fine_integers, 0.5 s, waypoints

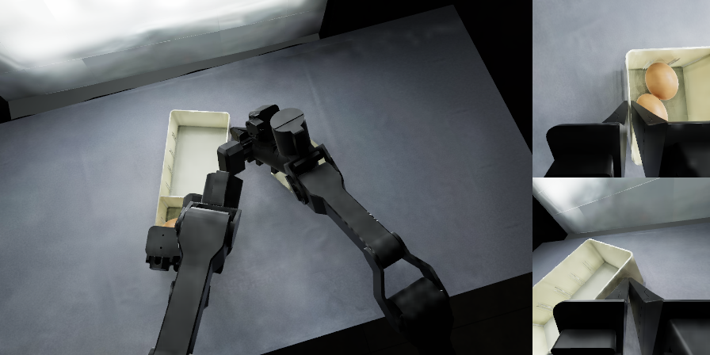R 646 -21 56, 72 52 -46, 38 -85 -37, 0. L 429 122 66, 15 34 -93, 94 -35 3, 1. Camera 225 29 974, 32 -9 -94, -26 -97 0
64586,-2114,5588,-22973,-2228,-12176,0,42909,12169,6629,-23859,-16642,-4769,149

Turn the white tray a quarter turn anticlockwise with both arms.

65626,-1009,5698,-22564,-2271,-12085,0,42540,10365,6645,-22947,-18110,-4243,0
